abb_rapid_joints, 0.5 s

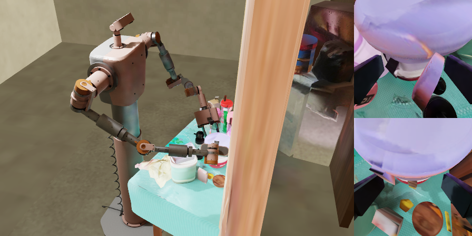R joints 156 -88 -137 -27 87 79 -85, 582 -42 165, -8 69 -72, 99 11 0, 78. L joints -105 -73 143 -107 -16 57 -10, 519 111 167, 47 -54 -70, -75 -66 1, 78. Camera 862 -1479 1394, -28 78 -56, 94 34 0
T_ROB_R: MoveAbsJ [155.9,-88.3,-136.8,-27.4,86.8,78.7,-84.6], vmax, fine, tool0;
T_ROB_R: g_MoveTo 77.6;
T_ROB_L: MoveAbsJ [-105.1,-73.4,143.2,-107.1,-15.7,57.2,-9.8], vmax, fine, tool0;
T_ROB_L: g_MoveTo 77.6;

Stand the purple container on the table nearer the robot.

T_ROB_R: MoveAbsJ [155.8,-89.6,-136.6,-26.7,86.5,78.0,-84.4], vmax, fine, tool0;
T_ROB_R: g_MoveTo 78.0;
T_ROB_L: MoveAbsJ [-106.3,-75.7,143.7,-104.7,-15.1,57.6,-9.9], vmax, fine, tool0;
T_ROB_L: g_MoveTo 77.8;
